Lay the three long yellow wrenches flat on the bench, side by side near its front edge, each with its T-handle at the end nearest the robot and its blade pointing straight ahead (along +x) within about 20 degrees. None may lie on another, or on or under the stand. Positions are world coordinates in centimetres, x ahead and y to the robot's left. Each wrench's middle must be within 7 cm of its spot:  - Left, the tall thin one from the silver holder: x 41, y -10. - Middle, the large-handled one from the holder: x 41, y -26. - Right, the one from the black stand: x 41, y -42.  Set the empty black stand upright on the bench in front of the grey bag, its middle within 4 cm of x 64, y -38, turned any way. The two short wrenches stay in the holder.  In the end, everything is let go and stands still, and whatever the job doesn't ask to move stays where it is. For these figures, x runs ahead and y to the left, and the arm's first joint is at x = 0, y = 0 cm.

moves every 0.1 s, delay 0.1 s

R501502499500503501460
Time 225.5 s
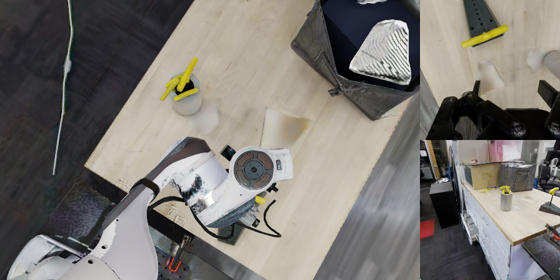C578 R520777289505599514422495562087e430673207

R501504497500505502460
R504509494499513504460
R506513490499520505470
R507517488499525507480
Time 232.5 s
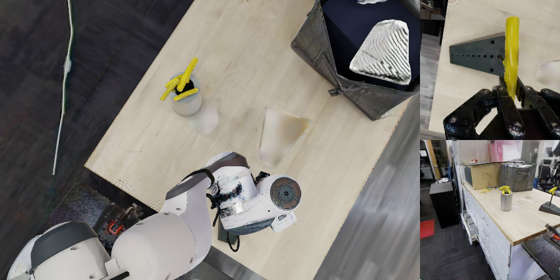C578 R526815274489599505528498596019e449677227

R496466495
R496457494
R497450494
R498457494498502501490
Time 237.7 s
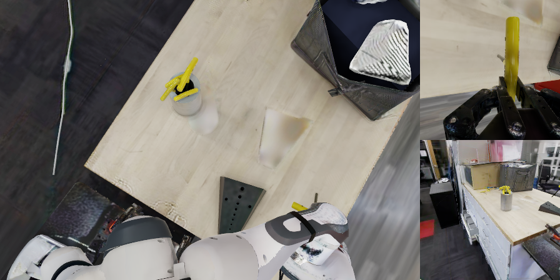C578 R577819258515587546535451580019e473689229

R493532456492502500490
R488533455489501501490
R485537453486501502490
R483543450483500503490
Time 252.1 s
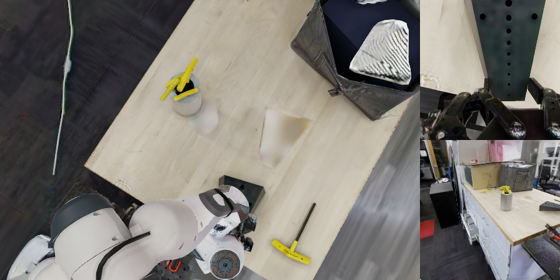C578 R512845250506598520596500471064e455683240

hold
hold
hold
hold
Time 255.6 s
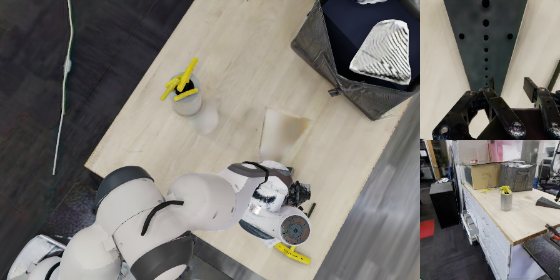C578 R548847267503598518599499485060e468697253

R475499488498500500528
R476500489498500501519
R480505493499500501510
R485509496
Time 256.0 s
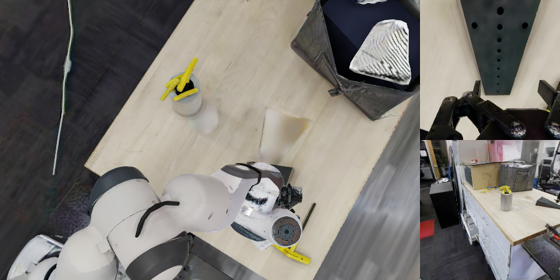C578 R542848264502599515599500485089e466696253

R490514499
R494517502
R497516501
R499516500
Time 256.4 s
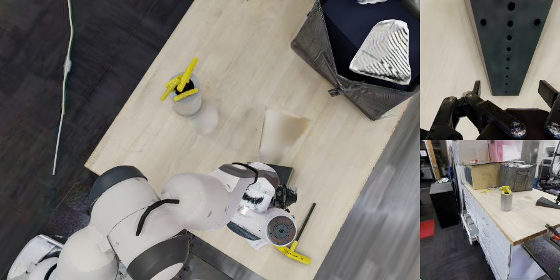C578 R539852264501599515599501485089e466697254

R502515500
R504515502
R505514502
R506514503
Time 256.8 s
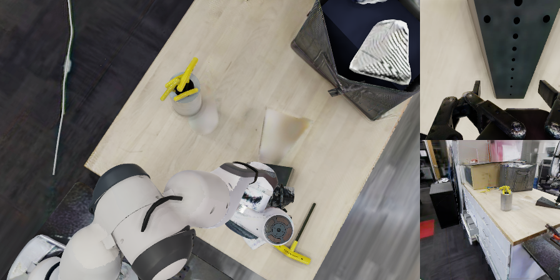C578 R539855264501599515599501485089e468699255

R506515503
R505513503
R505511502
R505508501
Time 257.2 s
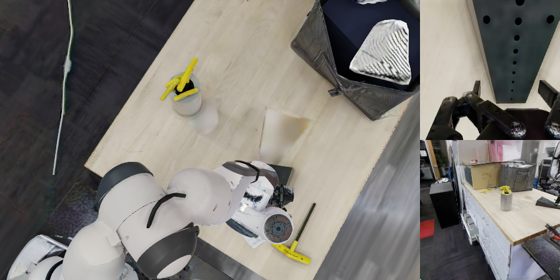C578 R539857265501599514599501485089e469700256

R505506500
R504505500
R504504500
R503504500
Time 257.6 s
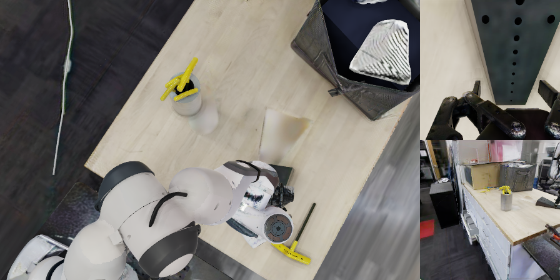C578 R539858265502599515599501485089e470701257

R502503500
R501502501
hold
hold
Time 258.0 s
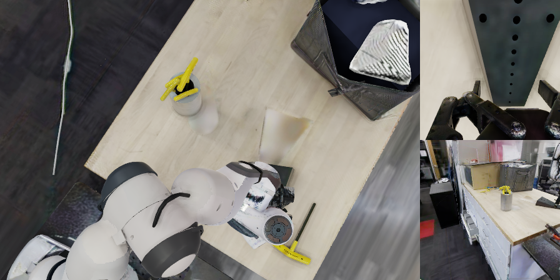C578 R540858265502599515599500485089e471702256

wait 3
R501502499
R502504499
R502504499
R502503500
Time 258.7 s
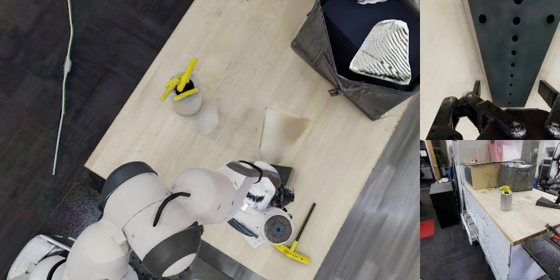C578 R540859265502599515599500485089e471702257

R501502500
hold
R500501500499499500460
R500501500499499500460
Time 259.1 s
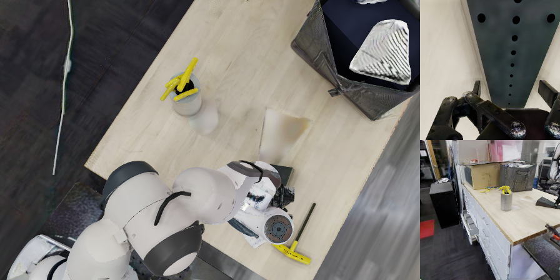C578 R540859265502599515599500485080e471703257

R500501500499499500460
R500501500499499500460
R500501500499499500460
R500501500499499500460
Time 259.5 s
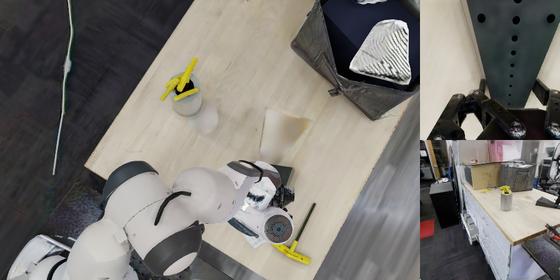C578 R540859265502599515599500485075e471703257

hold
hold
hold
hold
R499498499
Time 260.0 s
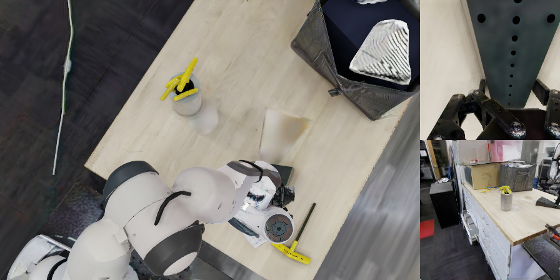C578 R541859265502599515599500486075e471703257

R499495499
R499492499
R499489498
R499489498
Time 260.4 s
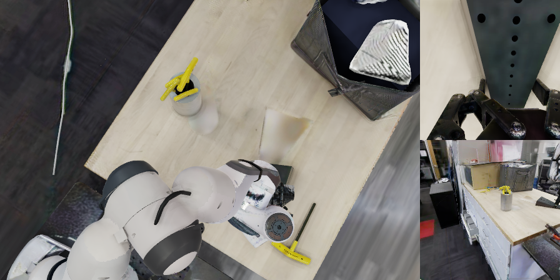C578 R541859266502599514599499488075e471703257

R498489498501503500490
R498490498501503501490
R498490498501503501490
R498490498501503501490
R498490498502503501490
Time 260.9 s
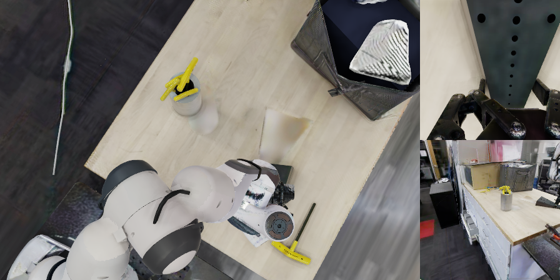C578 R541859265502599513599499488075e470703257

R497491499502503501490
R495492501
R495493502
R495495503
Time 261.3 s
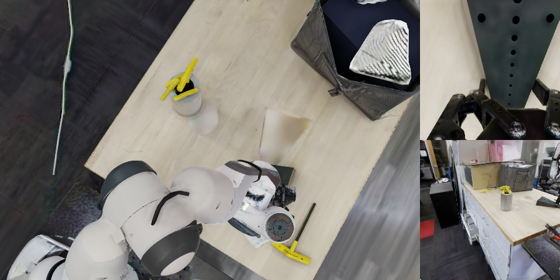C578 R541857265503599514599499486075e470701257

R496497502
R498499502
hold
hold
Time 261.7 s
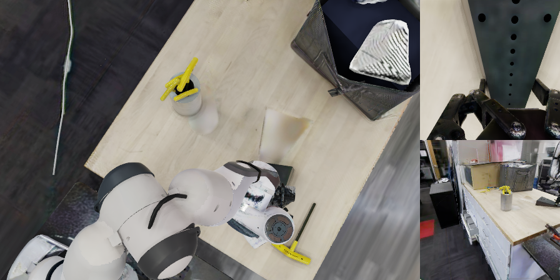C578 R540856265502599515599500485075e469701256

R501502500
R501502500
R501502500
R501502500
R501502500
R501502500
R501502500
R501502500
R501502500
R501502500
R501502500
R504502503499501500490
R507502506499503500490
R515503514499509500490
R522504522499513500490
R529504527499517499490
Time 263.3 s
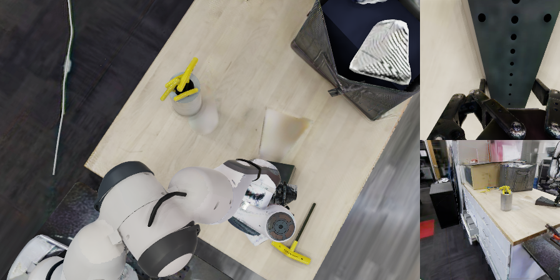C578 R542856268502599515598501480075e469702258

R533505529498519499490
R536506529498520499490
R537506529498520500490
R539507528499520500490
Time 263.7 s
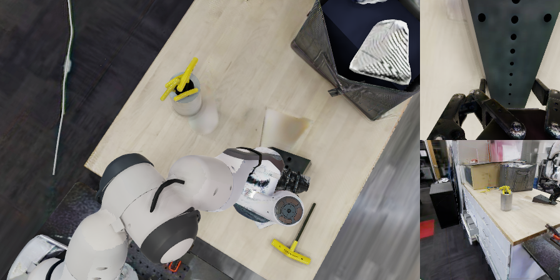C578 R550856278505599514592501462074e469707263

R541507526499520499490
R542507524499521499490
R543507523499521499490
R543506522499520499490
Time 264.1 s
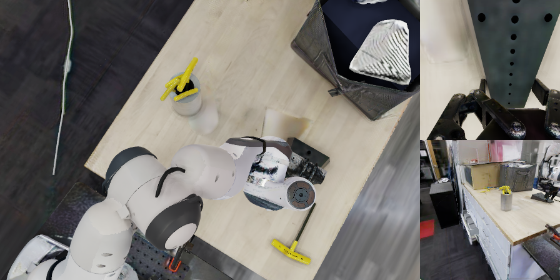C578 R562857286508599512582501442074e470715268

R540506519499518499490
R535505515499515499490
R530505512499513499490
R526505510499511499490
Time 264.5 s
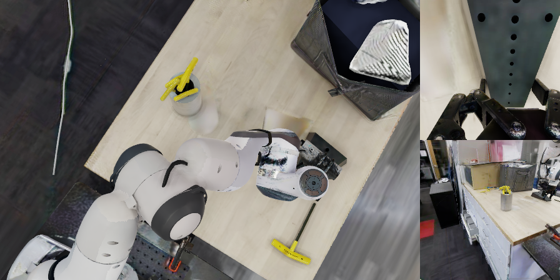C578 R569857290509599511573501432074e472720271

R523505509499509499490
R520505508500508499490
R518504507500507499490
R515504505500506499490
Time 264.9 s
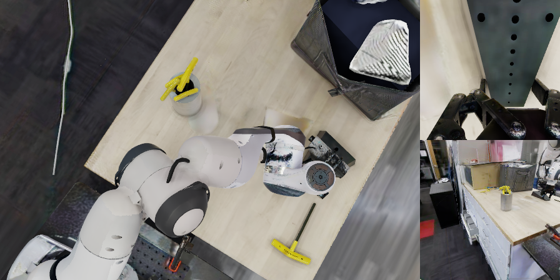C578 R574858292510599510568500427073e473724272

R515504504500505499490
R515505504500505499490
R514505504500505499490
R512505503500504499490
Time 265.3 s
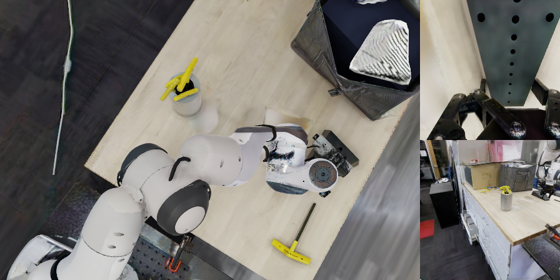C578 R576858293511599510565500424073e474726272

R510504502500503499490
R508504501500502499516
R507504500500502500516
R507504500500502500516
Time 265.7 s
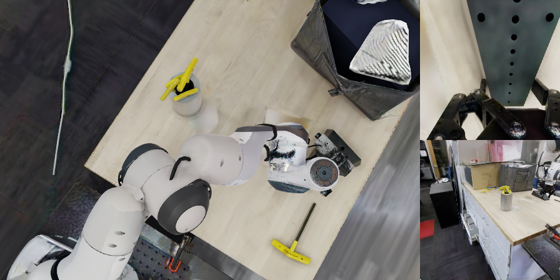C578 R577858294511599509565500424080e474727273

R506504500500502500508
R505504500
R503503500
R501502501
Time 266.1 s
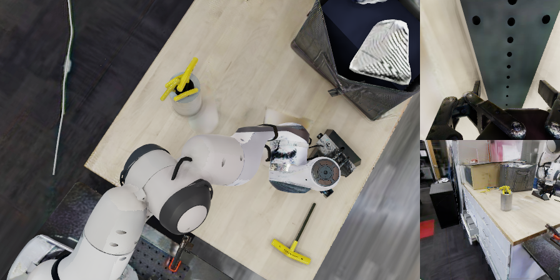C578 R578859293512599509563499423089e475728273

hold
R499500502
hold
hold
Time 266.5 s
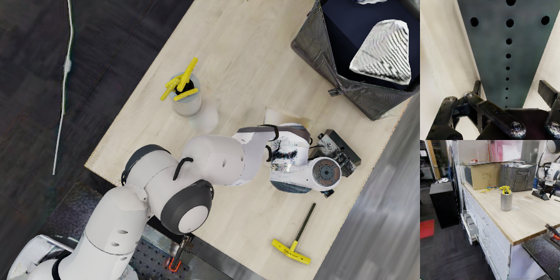C578 R579860294511599509563500423089e475729273

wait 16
R498492498
R496483497
R489465496500496499500
R482449495499493499500
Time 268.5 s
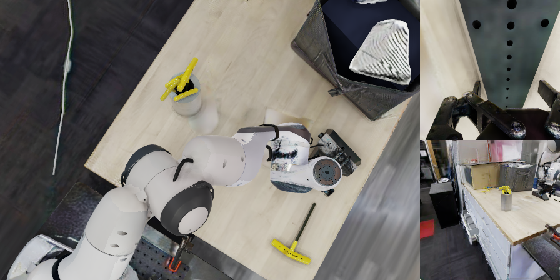C578 R579857294512599510564500423089e474725272

R471445499499486498500
R462447503499479497500
R455456506498475496460
R454464506497472495460
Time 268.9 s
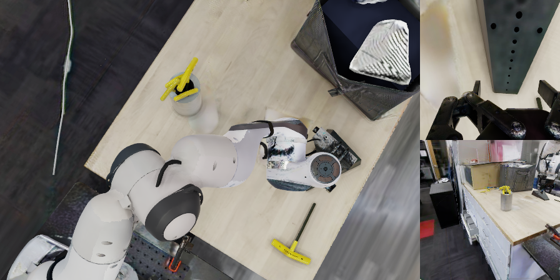C578 R573842297513599512576498435085e468714269

R455469505497472494460
R457471505497471494470
R458471504497471494480
R459470505497471494490
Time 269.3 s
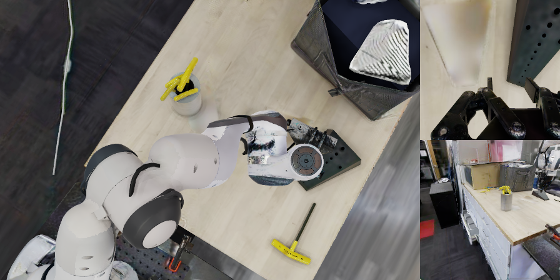C578 R560832302514598513592492462045e458702265

R460469505497471493500
R460469505497471493500
R460469505497472493500
R460469504497472493500
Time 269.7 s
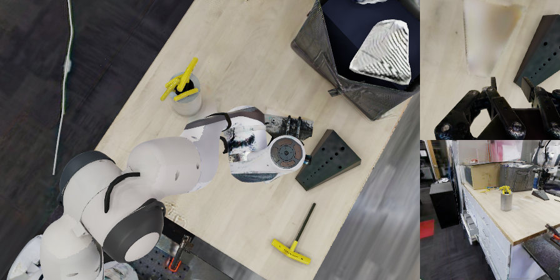C578 R550825306516598515598486487044e452694260

R461470504497472493500
R461470504497472493500
R462471504497472493500
R462471505497472493500
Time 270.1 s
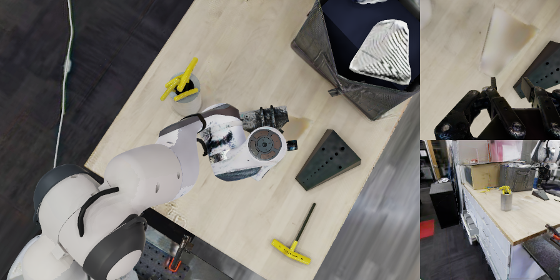C578 R540816311518597516596479516044e445686252

R462472505497472493500
R461472505496472494500
R461473505496472494500
R462473506497472494500
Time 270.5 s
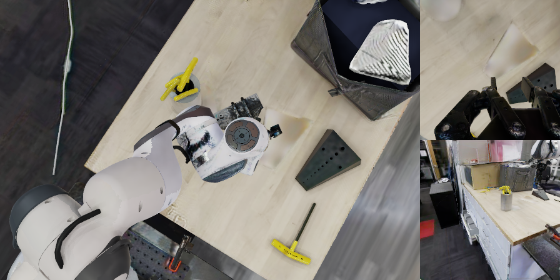C578 R528806315521596517584473548044e441680241

R461473507497472494500
R461474507497473494500
R461475508497474494500
R460477508497475495500
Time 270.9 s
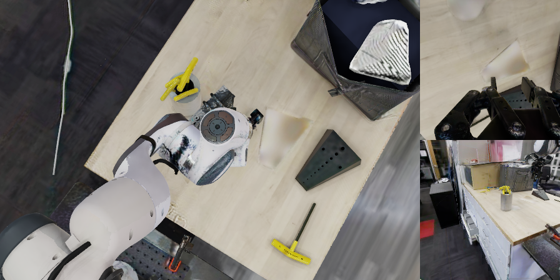C578 R518797320525595520563469571044e440676229

R460480507496475496500
R459482507495475496500
R459484507494475496500
R459486507493474495500
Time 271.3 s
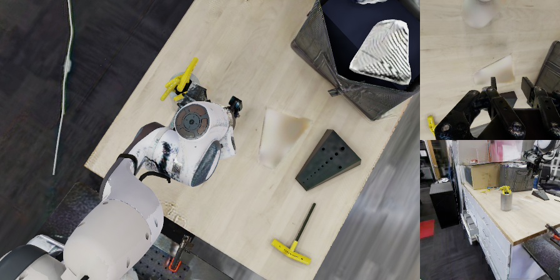C578 R509791324526594523543467584044e440675221

R460489507492473494500
R460492507492473494500
R460496507491473494500
R461498507491473493500
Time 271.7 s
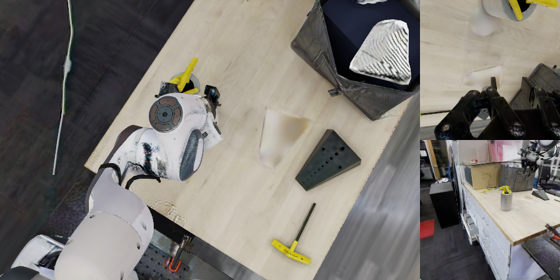C578 R496786329527593526512470595044e439674215

R461502507490473493500
R462505507490473493500
R462510507490473492500
R462514508490473492500
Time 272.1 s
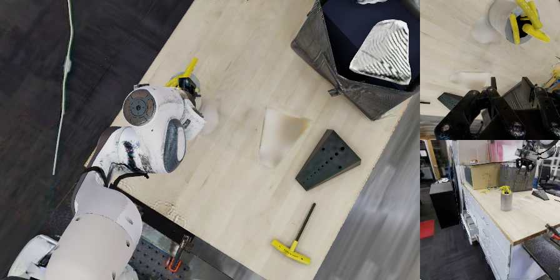C578 R485785334528592528483476596044e439674214

R462519508489473491500
R462522510489473491500
R463527512489474491500
R466529513490475491500
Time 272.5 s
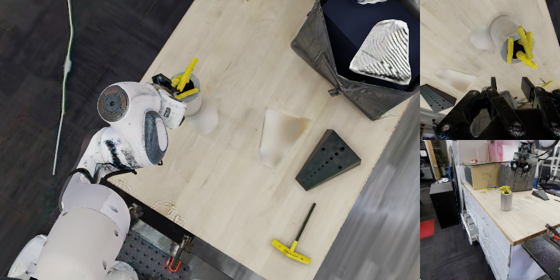C578 R474787337529591528460485590044e437674216

R476526510492481493500
R481524510493484494500
R485521509494485494500
R486519510494486495500
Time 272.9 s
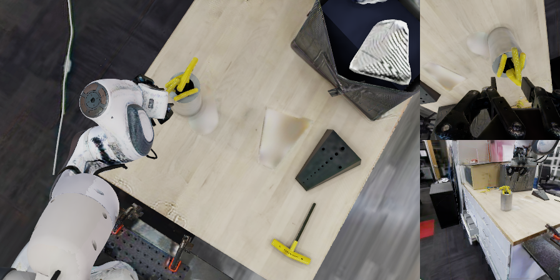C578 R466792339531591528443494582044e435674221

R487518510495488495500
R490516509496491496500
R493514509496492497500
R495513509496493497500
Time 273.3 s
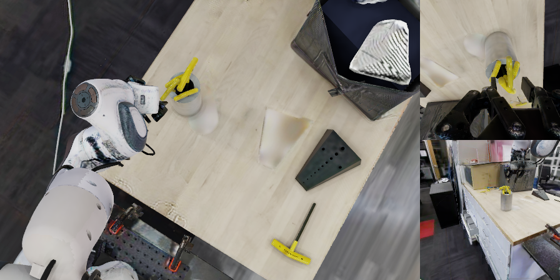C578 R461794341531591528435499576044e434674223

R495513509497493497500
R494513509497493497500
R494513509497493497500
R497512508497495498500
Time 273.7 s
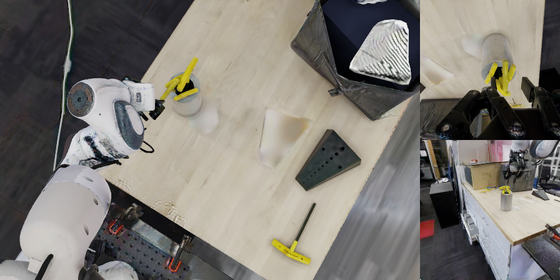C578 R459795342531590529431501572044e433674224

R499511507497496498500
R501510507498498498500
R502509506498498499500
R502509506
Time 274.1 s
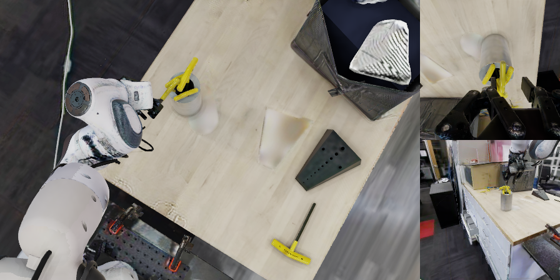C578 R458796342532590529430502571044e433674226

R502509505
R502508505
R501506504
R501504502
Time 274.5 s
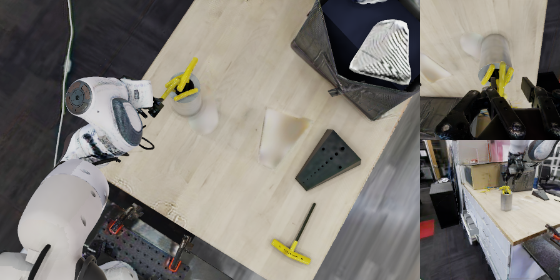C578 R459798343532590528428504570044e432675228

hold
hold
R499498499
R499498499
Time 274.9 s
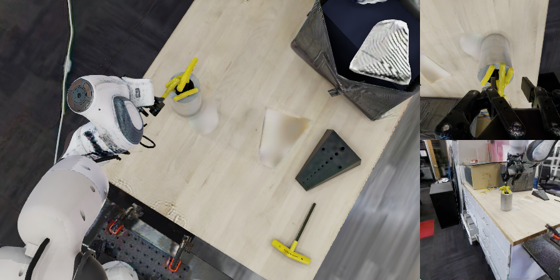C578 R459798344532591528429504570044e432675229

R499498498
R499499498
R499499498
R499499498
R499499498
R499499498
R499499498
R499499498
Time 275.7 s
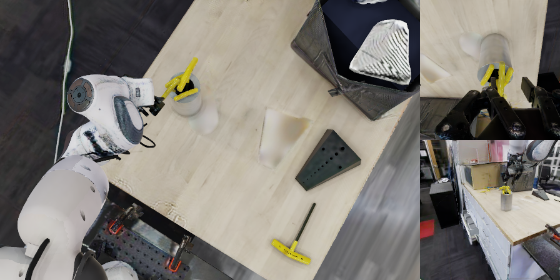C578 R459798344532591528429503570044e432675229

R499500498
R499501497
R500501497
R500501498
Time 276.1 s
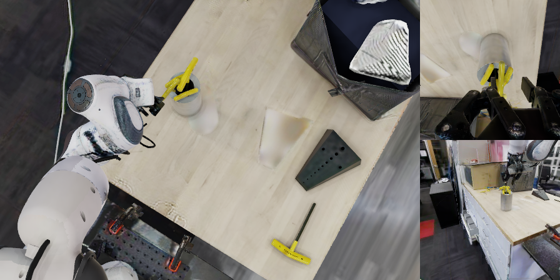C578 R459798344532591528429503570044e432675229

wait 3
R502503500
R503507501
R506517504
R510526507
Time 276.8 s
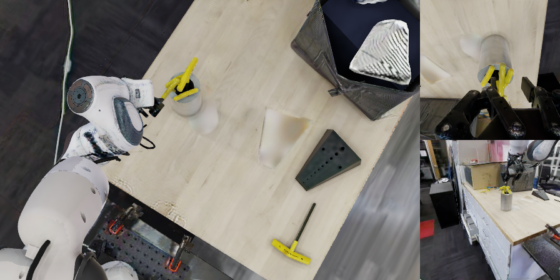C578 R459799343531591528429503570044e432675231

R514535511500499499500
R517540513
R516538514
R515533516
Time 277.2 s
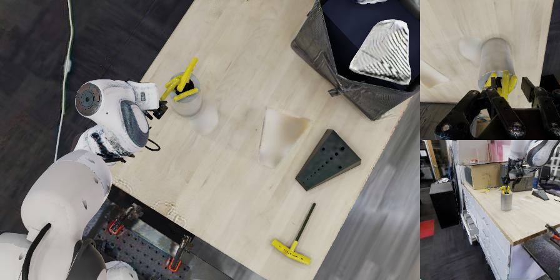C578 R461808343530591527428503569044e430677236

R513523516
R511515516
R509509514
R507505512
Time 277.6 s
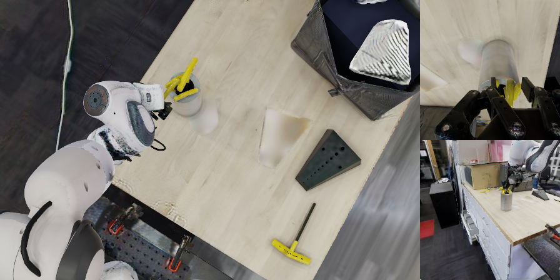C578 R463813345531591527428504569044e429679242

R506504510
R505504509
R505504508501501499460
R503504506500501499460
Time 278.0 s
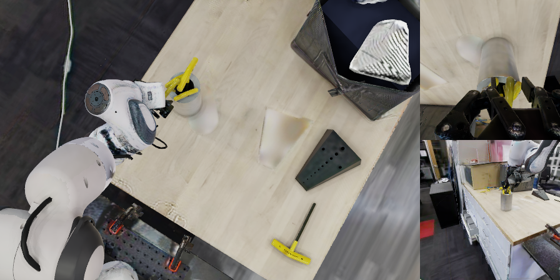C578 R464813347532591528428504569036e428680244

R502503504500501499460
R500501502500501500470
R499500500500500500480
R498499499500500500488
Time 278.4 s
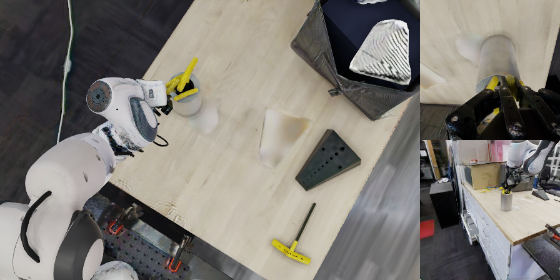C578 R465814348532591527428505569013e428680246

R498499499500500500488
R498499499500500500488
R498499499
R498499499
R498499499
R498499499
R498492498
R497486497
R495468495
R493452492
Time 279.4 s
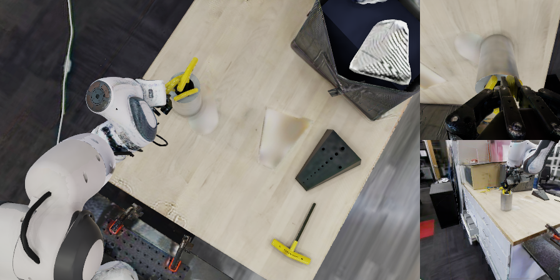C578 R464812348532590528428504569013e429679243

R492436488
R490427485
R487421480
R483420476498499502490
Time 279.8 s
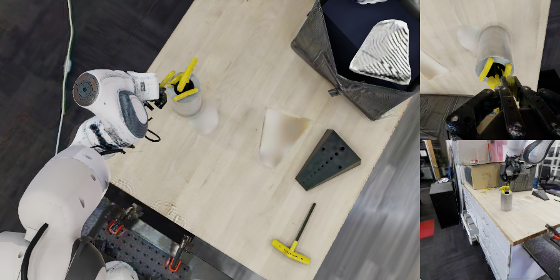C578 R461791348534589529429504570013e432675227

R480420473497498502490
R478420471497498502490
R478423471497498502490
R478427472497498502490
